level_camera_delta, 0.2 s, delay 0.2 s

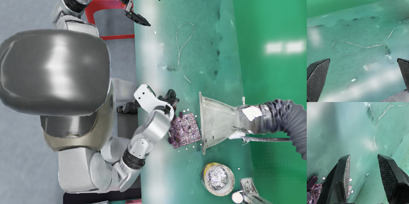R 46 664 128, 24 76 61, 57 -61 54, 33. L -1 578 361, 77 57 -28, -32 -2 -95, 82. Camera 741, 0 99 16, 100 0 0

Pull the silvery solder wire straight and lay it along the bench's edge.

R520510515487504496499
